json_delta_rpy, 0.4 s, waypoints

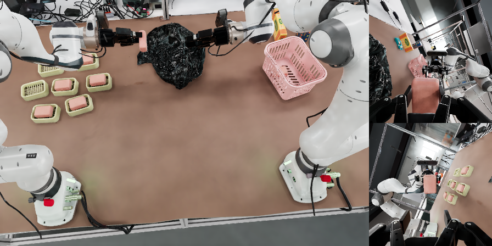R 504 -82 289, -8 100 -6, 41 -3 -91, 69. L 543 121 298, 2 -100 -9, -39 -9 91, 54. Camera -288 -18 1116, 45 -2 -90, -8 -100 -2

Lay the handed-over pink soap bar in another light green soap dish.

{"right": {"position": {"x": -2.1, "y": -137.7, "z": -14.9}, "rotation": {"roll": -23.9, "pitch": -11.8, "yaw": 18.2}, "grip": 0.75}, "left": {"position": {"x": 21.4, "y": 141.7, "z": -42.1}, "rotation": {"roll": 24.1, "pitch": -8.0, "yaw": -16.9}, "grip": 0.15}}
